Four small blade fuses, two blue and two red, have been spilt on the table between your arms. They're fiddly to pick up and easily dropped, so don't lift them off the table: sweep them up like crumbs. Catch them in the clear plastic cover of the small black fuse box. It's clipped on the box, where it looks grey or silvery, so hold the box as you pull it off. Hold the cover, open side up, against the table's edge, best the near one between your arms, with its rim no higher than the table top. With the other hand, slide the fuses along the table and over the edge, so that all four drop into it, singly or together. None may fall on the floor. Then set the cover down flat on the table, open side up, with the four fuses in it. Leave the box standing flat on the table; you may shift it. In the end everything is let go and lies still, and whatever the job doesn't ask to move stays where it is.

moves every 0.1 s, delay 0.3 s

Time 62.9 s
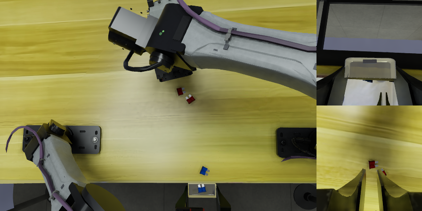C581 R498664288498597524598497520016 L511684223502588547400503500066

R529506434503521502500 L502519503
R527508438503523502500 L502519503
R527509440503524501500 L502519503
R520513450505521499500 L502519503
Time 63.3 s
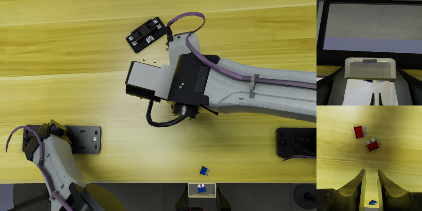C581 R506666269499597526599498512016 L511684223502588547400503500066

R515516458506518498500 L502519503
R508519471507514497500 L502519503
R507523481507511495500 L502519503
R508525491506509494500 L502519503
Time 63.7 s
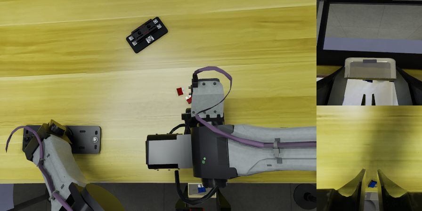C581 R510668249498596529600502500016 L511684223502588547400503500066

R506522496504507495500 L502519503
R505518500503505496500 L502519503
R504517502502504496500 L502519503
R506514502502503495500 L502519503
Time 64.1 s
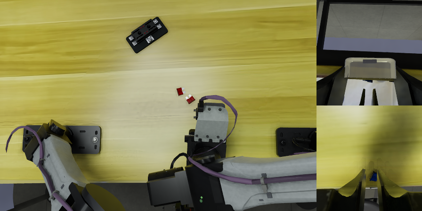C581 R511673243501594533600502493016 L511684223502588547400503500066

R506512502502502495500 L502519503
R506511502502501495500 L502519503
R507510502502501495500 L502519503
R508510502502501494500 L502519503
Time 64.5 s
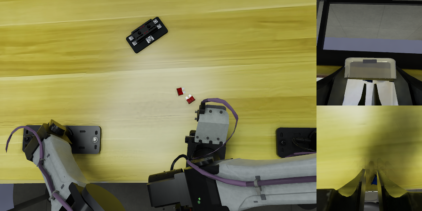C581 R510675243501594534600503491016 L511684223502588547400503500066

R508510502502501494500 L502519503
R507508502502501495500 L502519503
R506504502501501497500 L502519503
R505502501 L502519503
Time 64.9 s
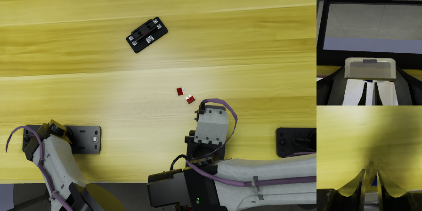C581 R511676243502594534600501490016 L511684223502588547400503500066

R505502501 L502519503
R505502501 L502519503
R505502501 L502519503
R505502501 L502519503
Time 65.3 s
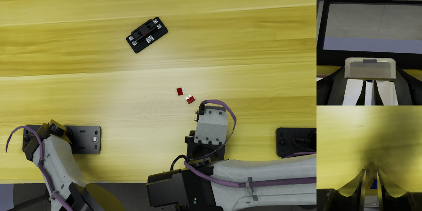C581 R511677243503594535599501490016 L511684223502588547400503500066

R505502501 L502519503
R505502501500499497493 L502519503
R505502501500499497493 L502519503
R504502499 L502519503
R502502497500498499500 L502519503
R502502493500497499500 L502519503
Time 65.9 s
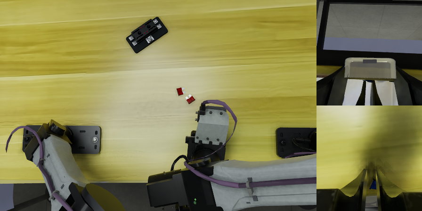C581 R512677243504594535599499490009 L511684223502588547400503500066

R503502489499496499500 L502519503
R503503484496497499500 L502519503
R503503480492498498500 L502519503
R503504477489500499500 L502519503
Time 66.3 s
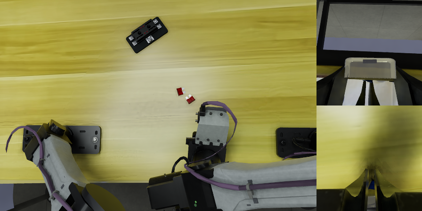C581 R512677243503593538600500492008 L511684223502588547400503500066

R502504473487501499500 L502519503
R501504469485502499500 L502519503
R501504465482502499500 L502519503
R500504463481502499500 L502519503
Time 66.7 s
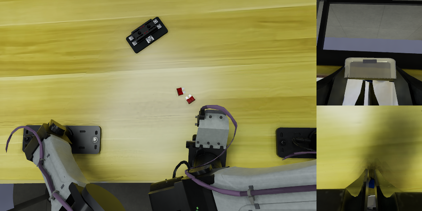C581 R512677242503592538600500493008 L511684223502588547400503500066

R499504461480502500500 L502519503
R498504459479502500500 L502519503
R497504458478502500500 L502519503
R493493461479501503500 L502519503
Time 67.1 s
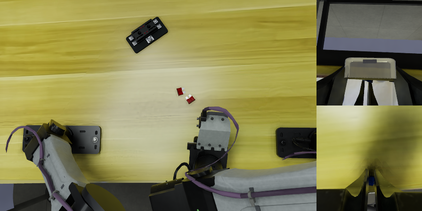C581 R512677240504593535600500491008 L511684223502588547400503500066

R490481465480500505500 L502519503
R488473471482499506500 L502519503
R486465481486498507500 L502519503
R482462509491496506500 L502519503
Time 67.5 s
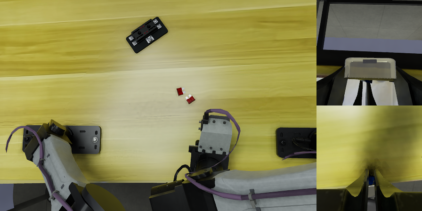C581 R514677234507596526599496489008 L511684223502588547400503500066

R480464534494493503500 L502519503
R475468562497489502500 L502519503
R471470576499485502500 L502519503
R465474581500481504500 L502519503
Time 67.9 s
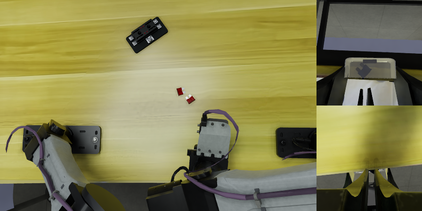C581 R511672237506598520599496489008 L511684223502588547400503500066

R461480583502479504500 L502519503
R461481585503477504505 L502519503
R459477588504476504505 L502519503
R461475585505477505506 L502519503
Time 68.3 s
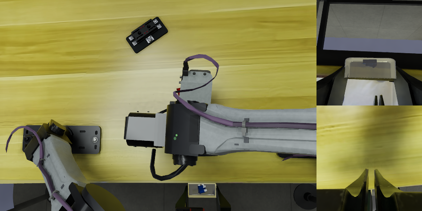C581 R502667262506598519600495494008 L511684223502588547400503500066

R467475579506478504500 L502519503
R487484548504482503500 L502519503
R501491522503486502500 L502519503
R510496501502490502500 L502519503
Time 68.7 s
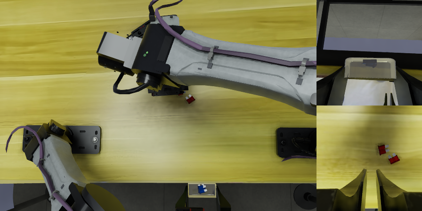C581 R491663289501598522600497509015 L511684223502588547400503500066

R511497494502493504500 L502519503
R502488498504495509500 L502519503
R491479503505496513500 L502519503
R482476507506497514500 L502519503
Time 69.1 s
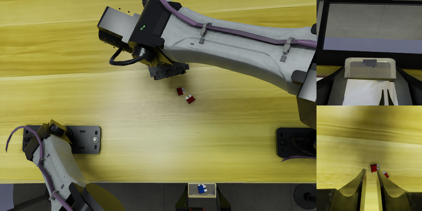C581 R497668292508598519598489518015 L511684223502588547400503500066

R481478507505497512500 L502519503
R483480506505497511500 L502519503
R484480506505497511500 L502519503
R484480506505497511500 L502519503
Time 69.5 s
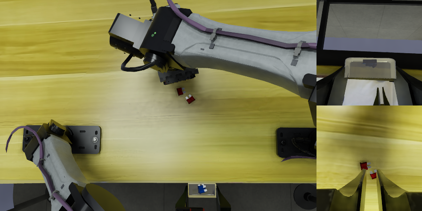C581 R499668291506598520598490518015 L511684223502588547400503500066

R486482506504497509500 L502519503
R490489504502498506500 L502519503
R494496502501499503500 L502519503
R496498501 L502519503
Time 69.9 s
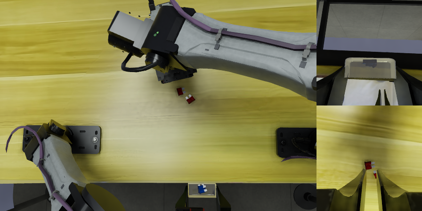C581 R496664292499597523598496520015 L511684223502588547400503500066

R497498500 L502519503
R498498500 L502519503
R498498500 L502519503
R498498500 L502519503
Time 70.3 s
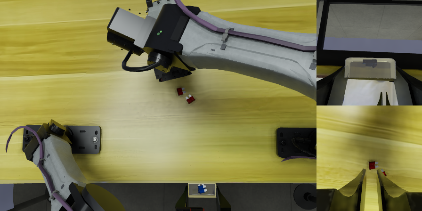C581 R495664292497597524598498521015 L511684223502588547400503500066

R498498500 L502519503
R498498500 L502519503
R499499500 L502519503
L502519503
L502519503
L502519503
R501506499503507501500 L502519503
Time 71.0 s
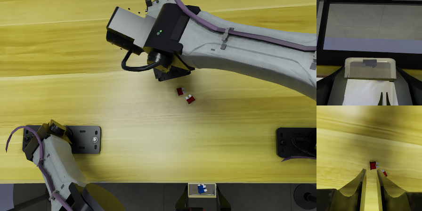C581 R495663292497597524598498521015 L511684223502588547400503500066

R503512499507513502500 L502519503
R508522498511519502500 L502519503
R513530500513522501500 L502519503
R513531503511518500500 L502519503
R511527506509514501500 L502519503
R508521507507509501500 L502519503
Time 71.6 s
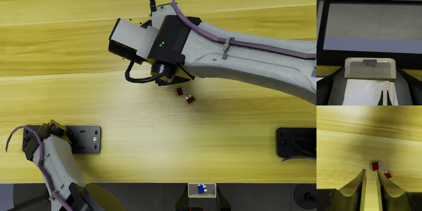C581 R496668290498595530599499510015 L511684223502588547400503500066

R508519506505506500500 L502519503
R507516504504504500500 L502519503
R508515503503504499500 L502519503
R512513497502503497500 L502519503
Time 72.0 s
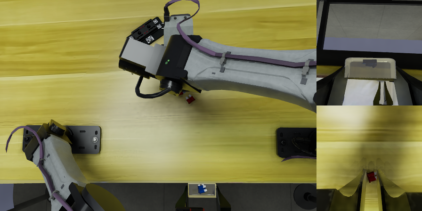C581 R498674290500594535600499502015 L511684223502588547400503500066

R515510491502503495500 L502519503
R515509485501503494500 L502519503
R514507483502503494500 L502519503
R514506482501504494500 L502519503
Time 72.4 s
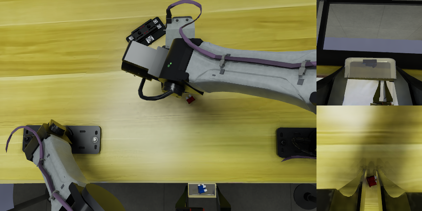C581 R498676289499594535600500501015 L511684223502588547400503500066

R514506482501504494500 L502519503
R515506481501504494500 L502519503
R516506480502504494500 L502519503
R513506478502502495500 L502519503
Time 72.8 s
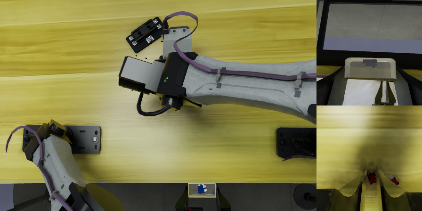C581 R496676283499593536600501502015 L511684223502588547400503500066

R510506478502499496500 L502519503
R511506476501494497500 L502519503
R513506474500489497500 L502519503
R514507473500485497500 L502519503
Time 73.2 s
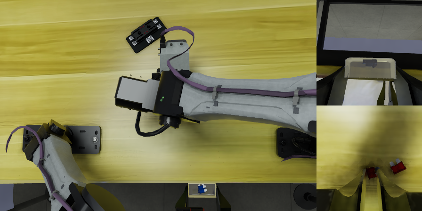C581 R495676274497593536600501506015 L511684223502588547400503500066

R512507473499481498500 L502519503
R517507474499485497500 L502519503
R522508476500490495500 L502519503
R523507478502496494500 L502519503
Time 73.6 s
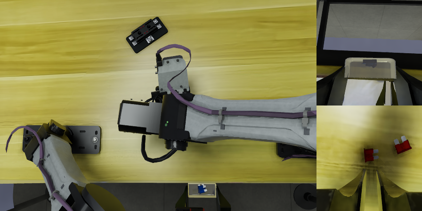C581 R496676265491593535598501521015 L511684223502588547400503500066

R524508480503499494500 L502519503
R525508481504502494500 L502519503
R528508483504503494500 L502519503
R527507482504504494500 L502519503
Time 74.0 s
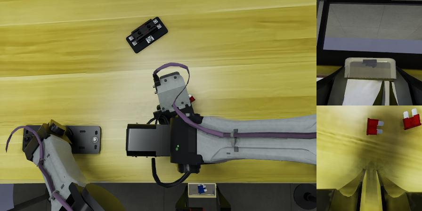C581 R498676257488594533595501530015 L511684223502588547400503500066

R528507481504505494500 L502519503
R526506478502505494500 L502519503
R526506476499505494500 L502519503
R523504478496506494500 L502519503
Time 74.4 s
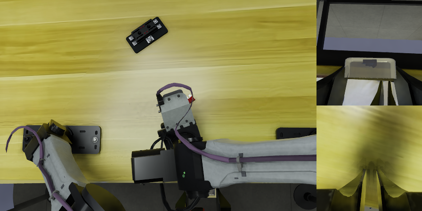C581 R501676248488594533595501531015 L511684223502588547400503500066

R521503479492506493500 L502519503
R520503481490505492500 L502519503
R519503482489504492500 L502519503
R519504482489504491500 L502519503
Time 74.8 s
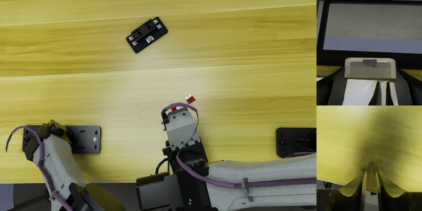C581 R504676239490595530595501530015 L511684223502588547400503500066

R519505482488503491500 L502519503
R519506481488503490500 L502519503
R519507481489503490500 L502519503
R516503483490503492500 L502519503
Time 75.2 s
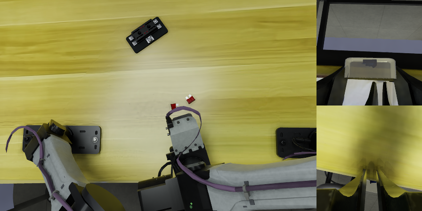C581 R506676233494598518596501529015 L511684223502588547400503500066

R513499485491502493500 L502519503
R511498494495501495500 L502519503
R510497502499500496500 L502519503
R508489517502500497500 L502519503
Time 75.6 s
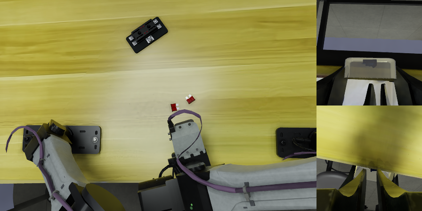C581 R507676229496600509596501528015 L511684223502588547400503500066

R506479529503501497500 L502519503
R498475558505503497500 L502519503
R492476583507506497500 L502519503
R490481601510506495500 L502519503
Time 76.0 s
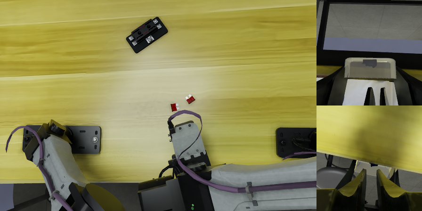C581 R507673230495600507596502529015 L511684223502588547400503500066

R491485606511505494500 L502519503
R491489604511503492500 L502519503
R492496603510503490500 L502519503
R502503584508502489500 L502519503
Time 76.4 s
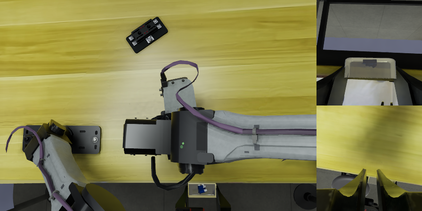C581 R497662258489599513598508517015 L511684223502588547400503500066

R509507565506501489500 L502519503
R523516529503499489500 L502519503
R530523505501498489500 L502519503
R531526493500499490500 L502519503
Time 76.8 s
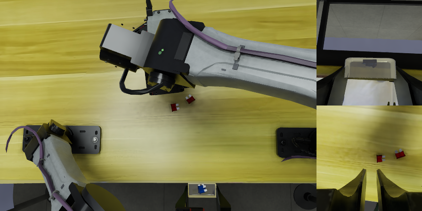C581 R491656288490597523599508510015 L511684223502588547400503500066

R529521492501500493500 L502519503
R517509498502500497500 L502519503
R509505501503500499500 L502519503
R506505503503500498500 L502519503
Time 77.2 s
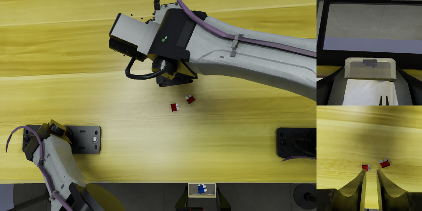C581 R498662287498598522599499512015 L511684223502588547400503500066

R507508502502500497500 L502519503
R509508501502500496500 L502519503
R509508501502500496500 L502519503
R508507501501500497500 L502519503
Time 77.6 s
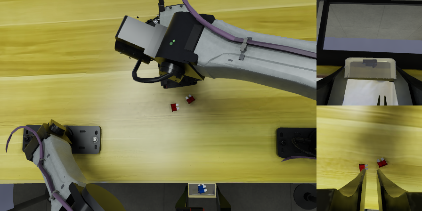C581 R498661287495597523599502512015 L511684223502588547400503500066

R505504501 L502519503
R502501501 L502519503
L502519503
L502519503
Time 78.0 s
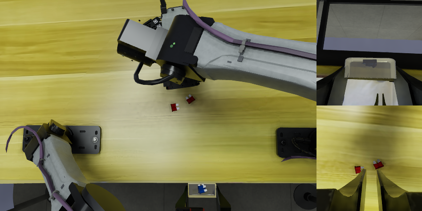C581 R500663287498597524599499512015 L511684223502588547400503500066

L502519503
R501506500504500501500 L502519503
R502513499508499501500 L502519503
R503522498511499501500 L502519503
R500527499513499503500 L502519503
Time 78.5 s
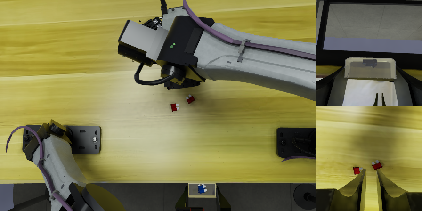C581 R500664288498597525599499512015 L511684223502588547400503500066

R498528501510500502500 L502519503
R496527503506502502500 L502519503
R494522505503503502500 L502519503
R496523503501503500500 L502519503
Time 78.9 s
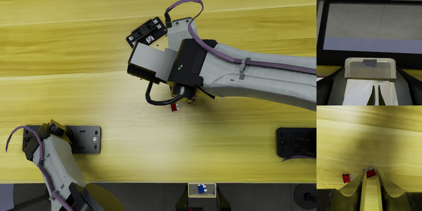C581 R505672285500594533598494517015 L511684223502588547400503500066

R499522500500503499500 L502519503
R501521499500503498500 L502519503
R502513495500503499500 L502519503
R502505491500503500500 L502519503
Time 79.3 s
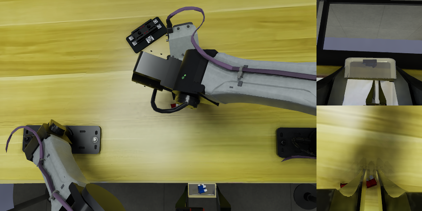C581 R503676286497593536599497516015 L511684223502588547400503500066

R507506485499503498500 L502519503
R511506479498502497500 L502519503
R512506476497502497500 L502519503
R513506475497503497500 L502519503
